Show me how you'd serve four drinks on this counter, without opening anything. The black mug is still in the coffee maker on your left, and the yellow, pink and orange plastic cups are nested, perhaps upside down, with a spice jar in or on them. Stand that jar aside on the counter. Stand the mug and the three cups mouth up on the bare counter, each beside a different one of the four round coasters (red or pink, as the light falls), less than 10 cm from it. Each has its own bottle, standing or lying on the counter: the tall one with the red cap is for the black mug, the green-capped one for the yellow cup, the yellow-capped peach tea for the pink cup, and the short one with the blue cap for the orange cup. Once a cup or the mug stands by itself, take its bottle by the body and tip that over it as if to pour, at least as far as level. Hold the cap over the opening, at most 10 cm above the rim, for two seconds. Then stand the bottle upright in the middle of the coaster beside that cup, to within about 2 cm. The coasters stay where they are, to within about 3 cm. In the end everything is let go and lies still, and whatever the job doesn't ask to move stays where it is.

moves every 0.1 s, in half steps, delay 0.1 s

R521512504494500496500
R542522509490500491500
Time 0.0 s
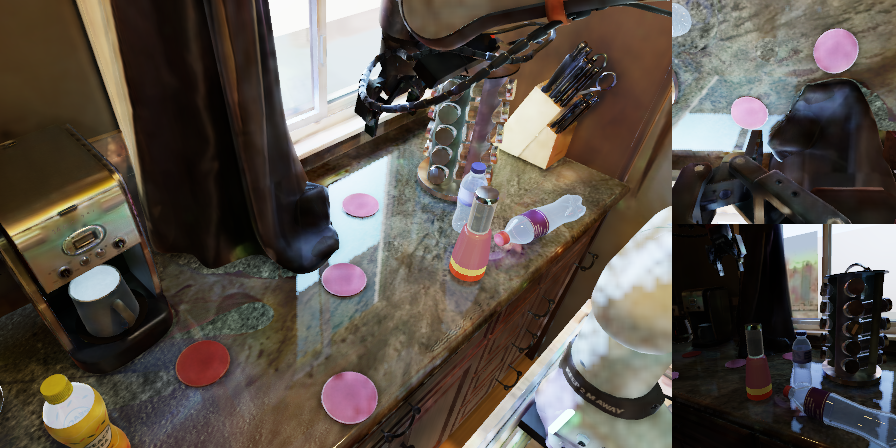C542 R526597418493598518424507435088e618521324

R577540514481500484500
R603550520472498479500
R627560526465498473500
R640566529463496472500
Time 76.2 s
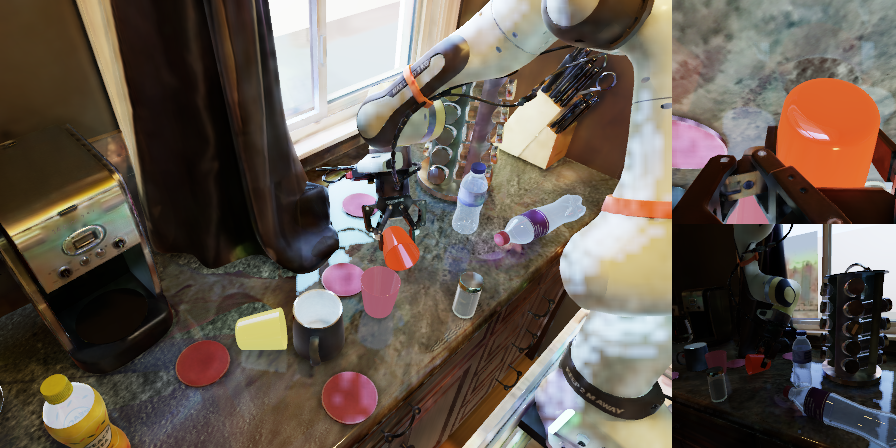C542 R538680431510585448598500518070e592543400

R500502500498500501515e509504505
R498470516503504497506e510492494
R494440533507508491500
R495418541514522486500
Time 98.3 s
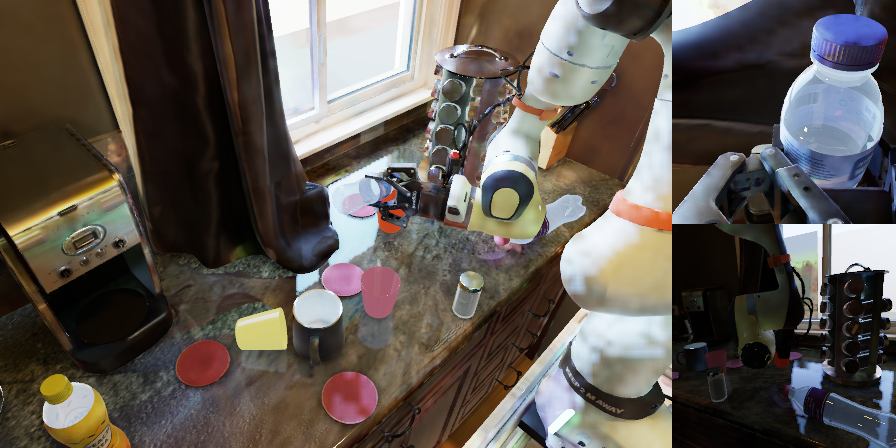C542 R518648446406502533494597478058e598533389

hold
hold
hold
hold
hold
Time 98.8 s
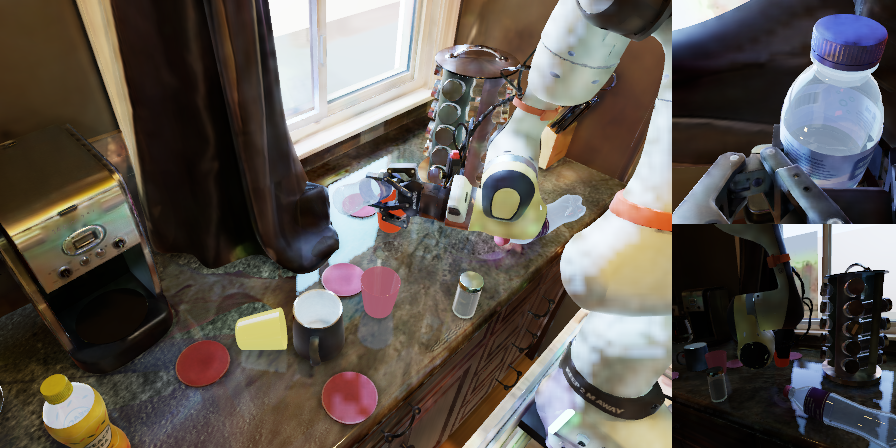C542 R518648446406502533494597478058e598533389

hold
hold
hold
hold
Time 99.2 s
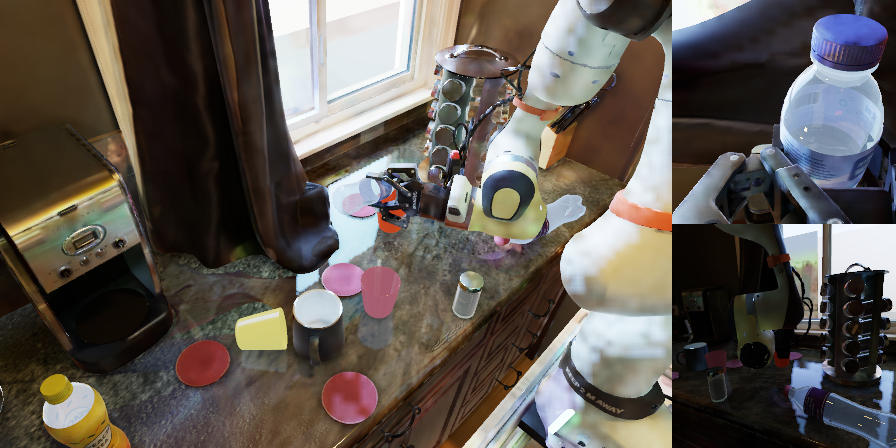C542 R518648446406502533494597478058e598533389

hold
hold
hold
hold
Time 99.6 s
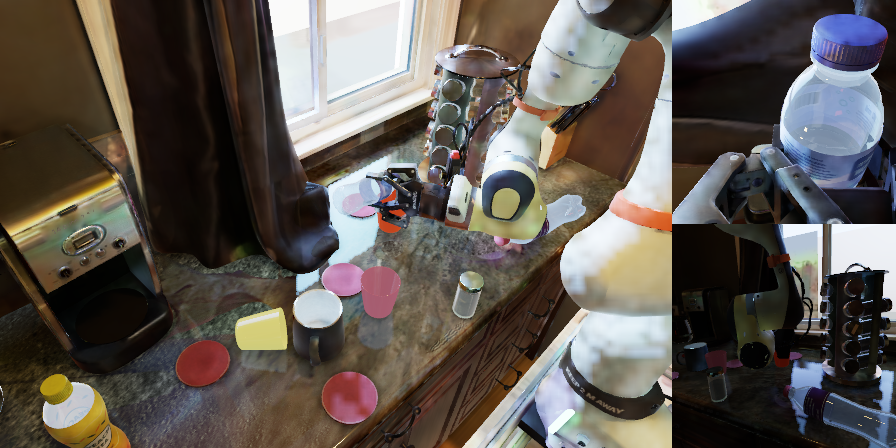C542 R518648446406502533494597478058e598533389

hold
hold
hold
hold
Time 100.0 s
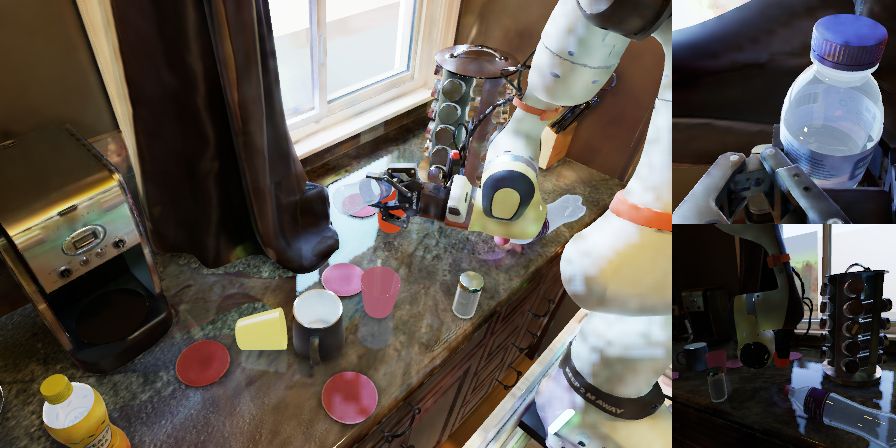C542 R518648446406502533494597478058e598533389

hold
hold
R498494512519500488490
R498488520534498477490
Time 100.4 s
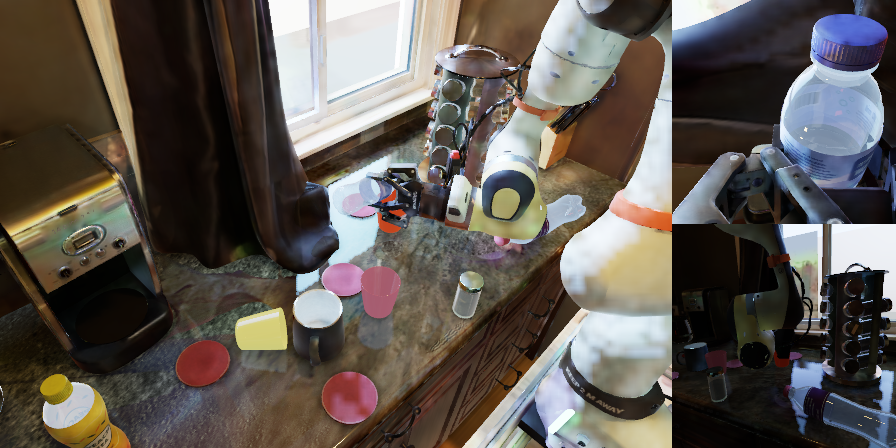C542 R518648446406502533495598479058e598533388

R496476538560496462490
R491466551577494451490
R483464565592492441490
R479468571601490435490
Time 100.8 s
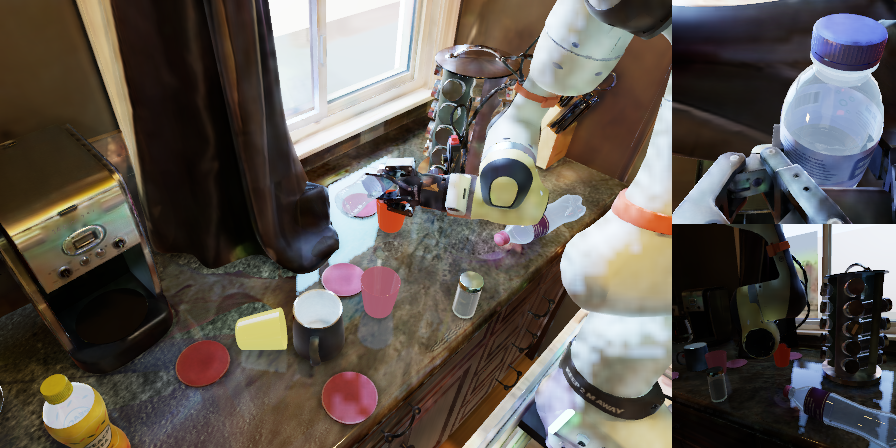C542 R519646452407512535518597515058e597529383

R476476574606486431490
R476486579606484431490
R475500582602482428490
R477512585602482426490
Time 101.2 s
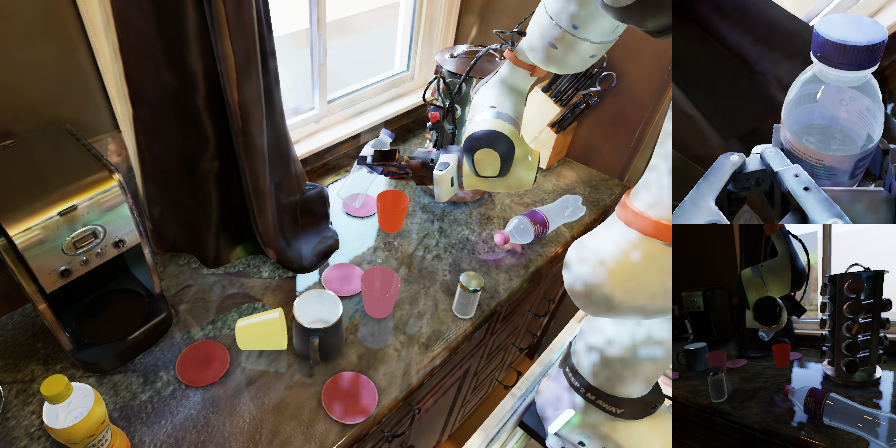C542 R517643461411524538543568559058e595526378

R480530584589482427490
R485546580580484431490
R494576574556492447490
R498604570536502461490
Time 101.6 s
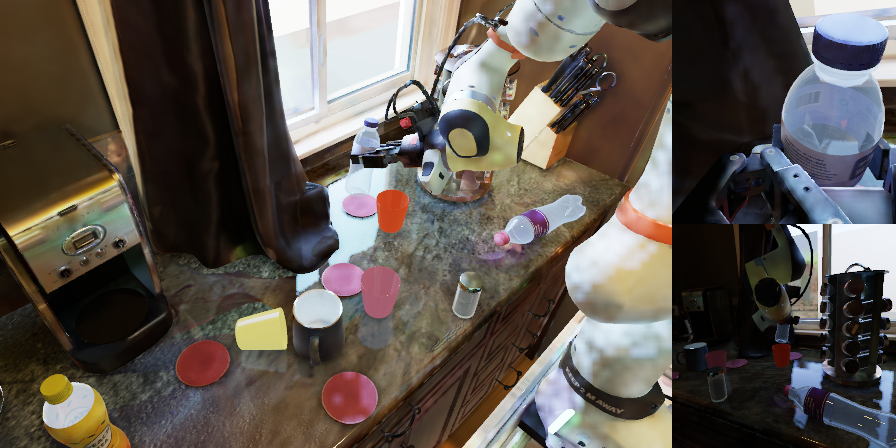C542 R515644471419536545554516583058e592527378

R500610554517506478490
R498606538506506489490
R496582528502504495490
R492558523
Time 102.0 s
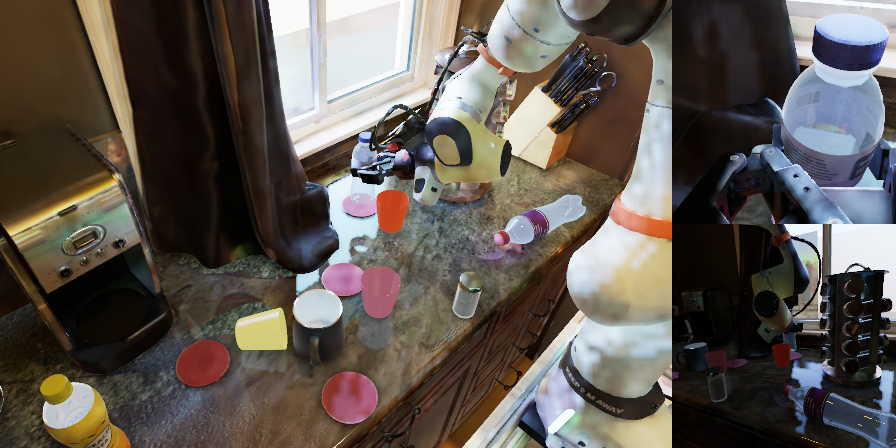C542 R516657476425541551557501582058e589532386

R489534522
R489518520
R490512517
R491510515
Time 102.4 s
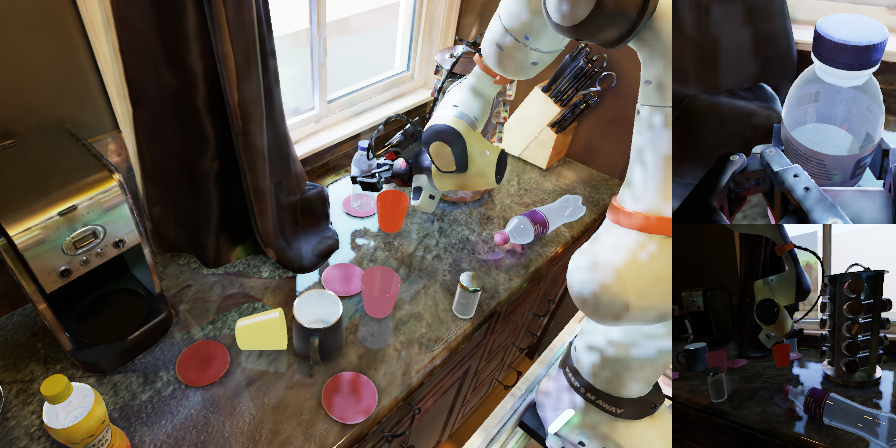C542 R516661477425542552557500582058e588535389

R493512514
R492512512
R494512511
R495510509
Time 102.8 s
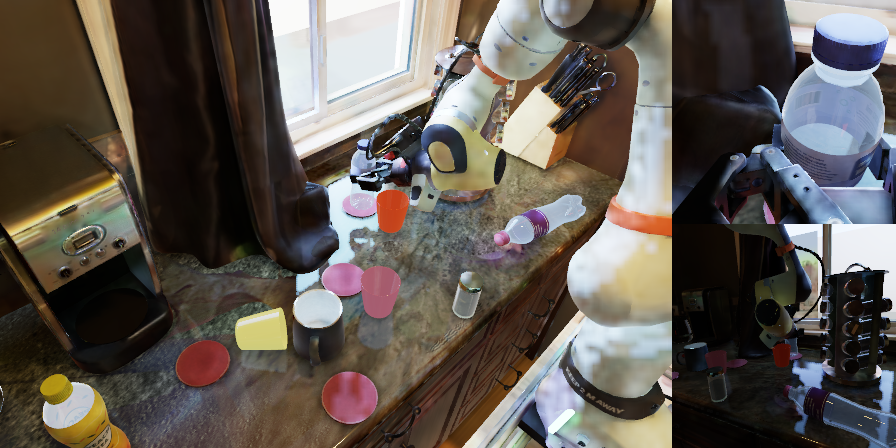C542 R515661478425541552557500582058e587536390

R496508506
R499502503
hold
hold
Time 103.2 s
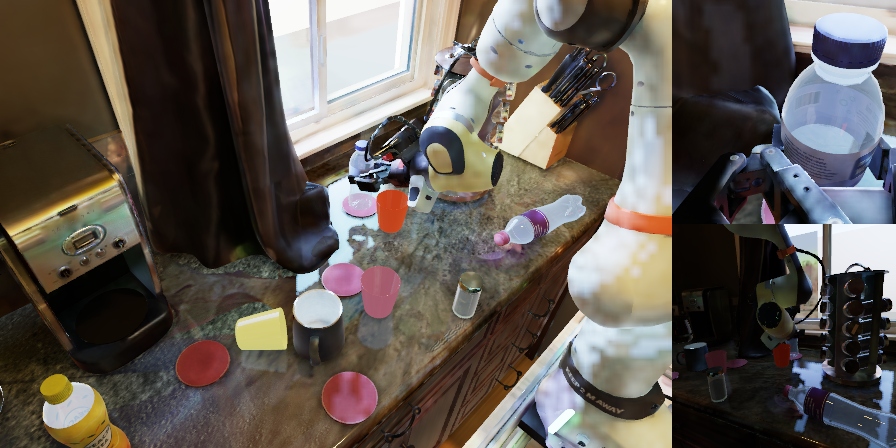C542 R515662479425540552557500582058e587536391

hold
R502502499499500498530
R502500499499500498530
R502500499499500498530
R503504497499500498523
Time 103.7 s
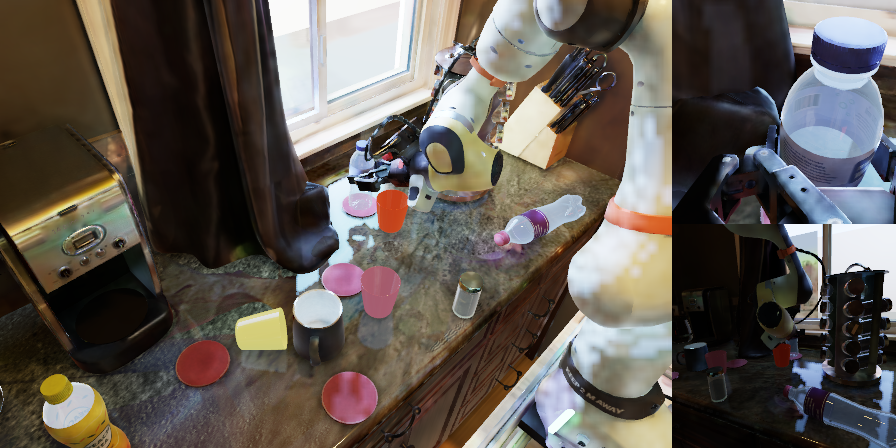C542 R515662480425540552557500582074e587536391

R527494476497500499514
R549482461497500499505
R587462432497496493500
R617440411495490487500
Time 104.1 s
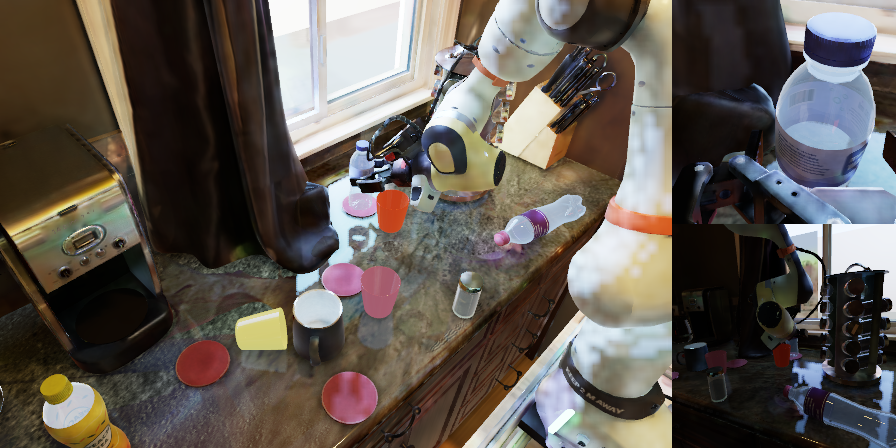C542 R517662478426541553557499582088e588535389

R646438393492476471500
R666442382488466455500
R667460384487460443500
R658474390487458436500
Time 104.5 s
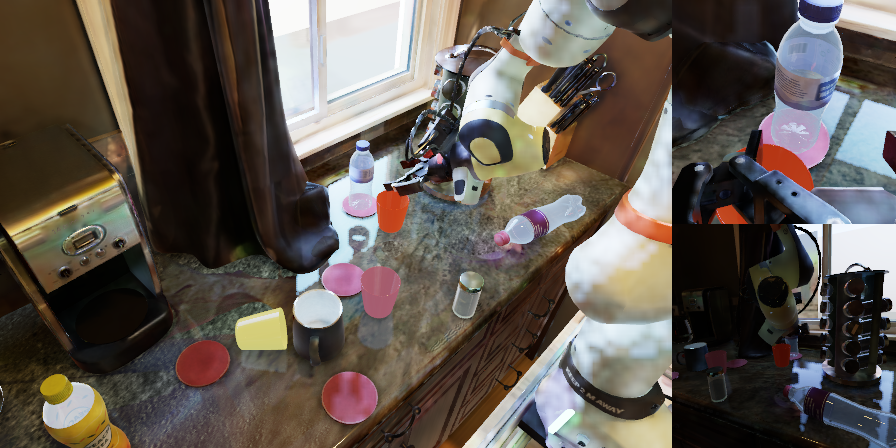C542 R537657468427554542545492589088e595526377

R648490403488458434500
R642502414490460433500
R642510431490462433500
R645516443492462434500
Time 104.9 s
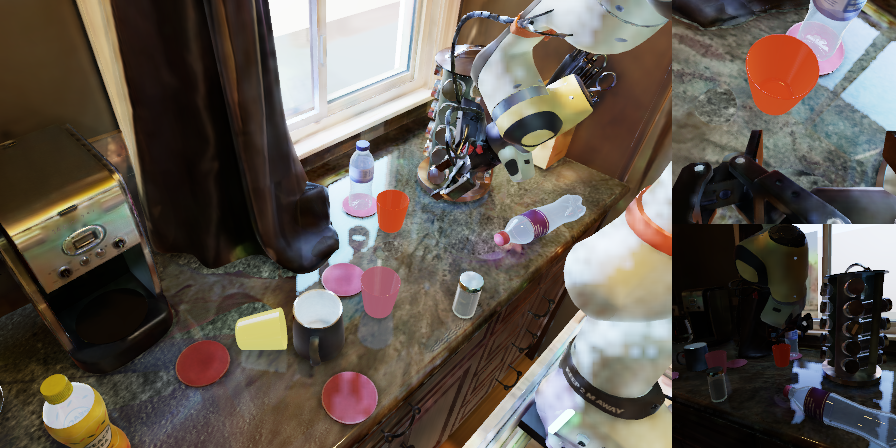C542 R560655456443579523519485597088e600521363

R649518458494462433500
R654520469497462434500
R658522479497460434500
R659524482499460434500
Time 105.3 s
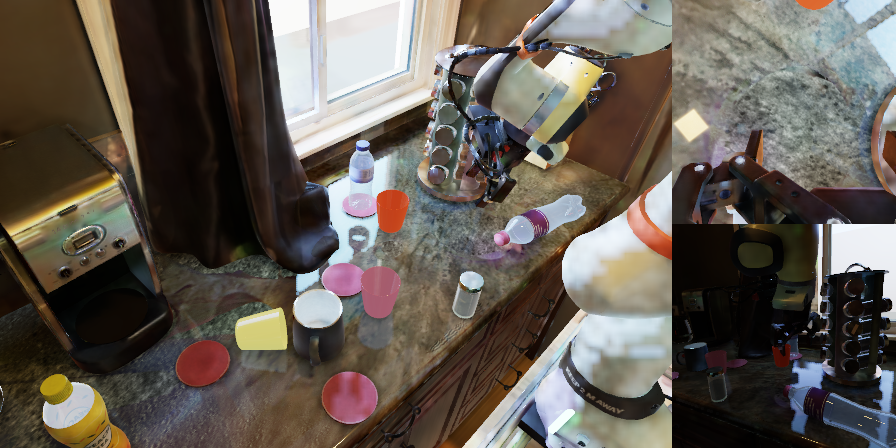C542 R581658452470595512491485599088e602519358

R657524488500460435500
R651524490500460437500
R633524491501462445500
R614526492502466452500
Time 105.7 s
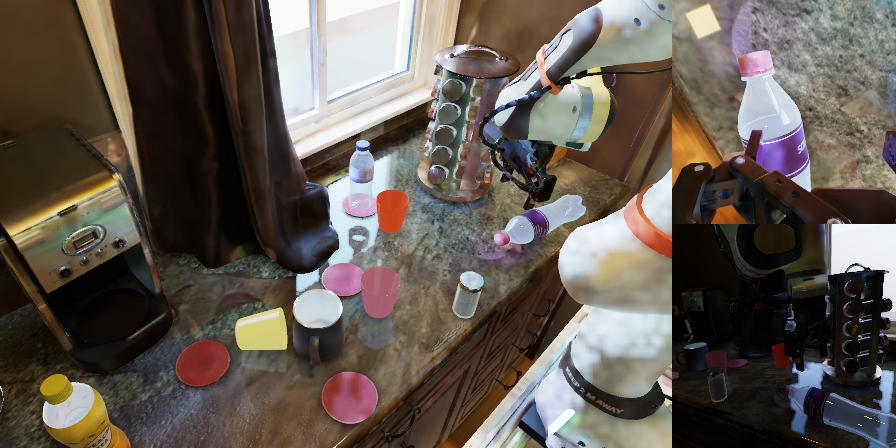C542 R609661452504600509463493593088e604519359

R581524493501474465500
R558520494500482474500
R532514493500488485500
R516510496501494491500
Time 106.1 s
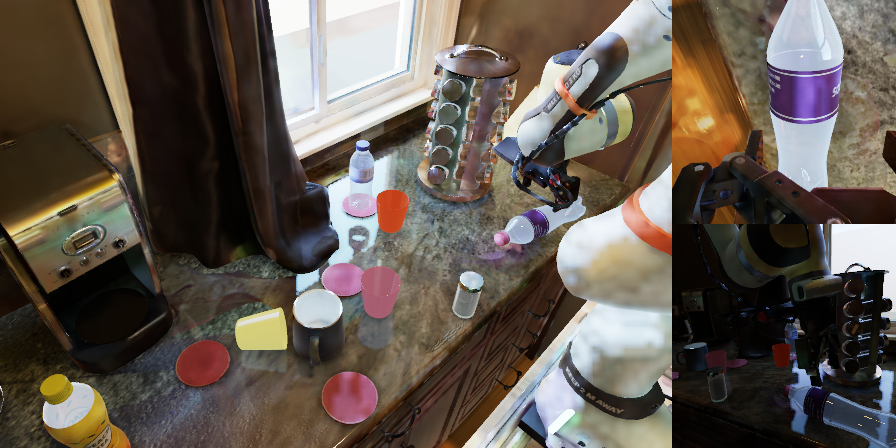C542 R619663452517598511453499588088e606520361

R507508495
R505506496
R504506494
R504506494
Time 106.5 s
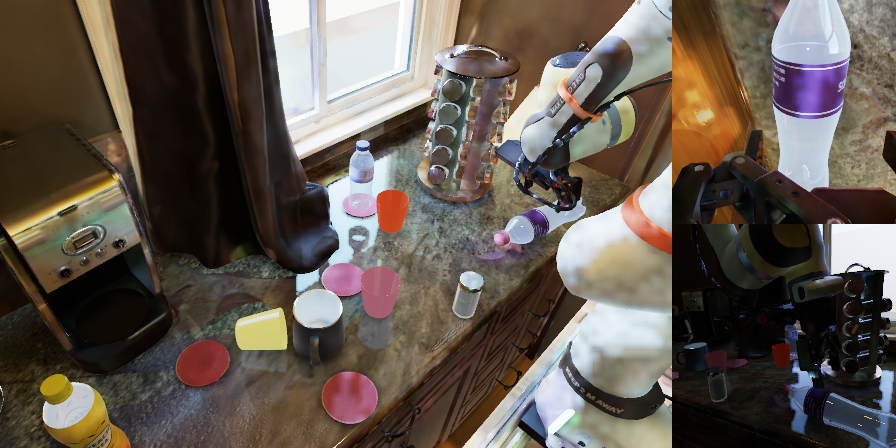C542 R620663452519598511451499587088e606520361

R502506495
R500506496
R500504496
hold
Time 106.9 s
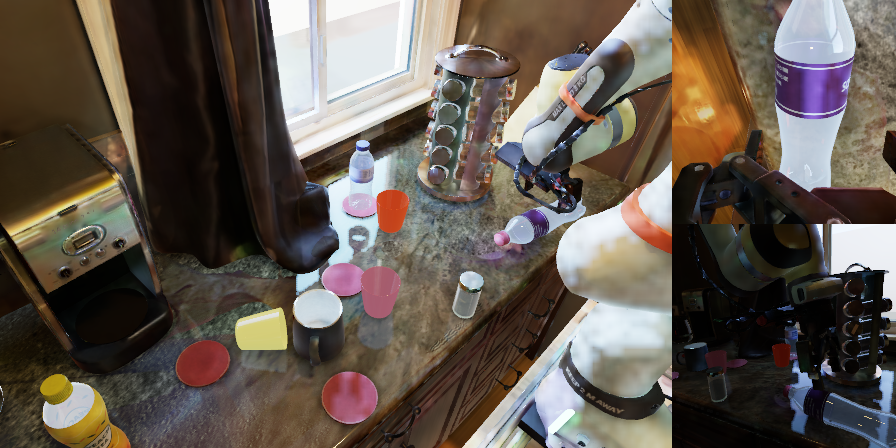C542 R620664452520597511451500587088e606520362

hold
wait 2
R503522501
R505544502
R509572505
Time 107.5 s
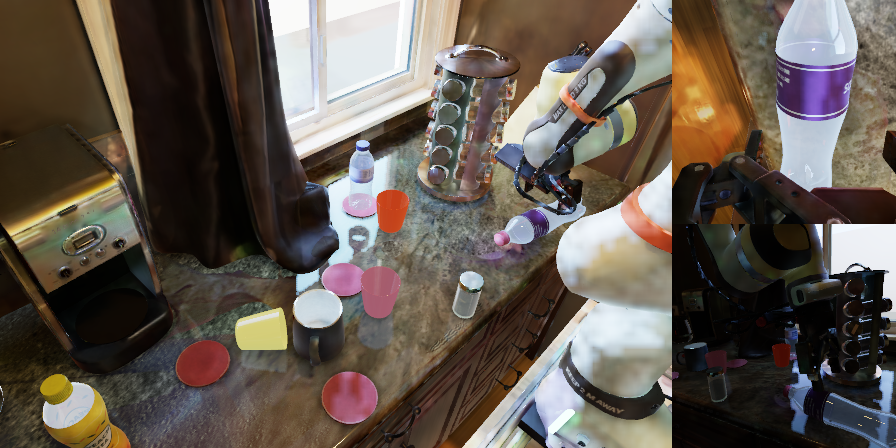C542 R621665452521597512451500587088e607521364

R512590508497500503500
R513584512
R518570518
R518550523
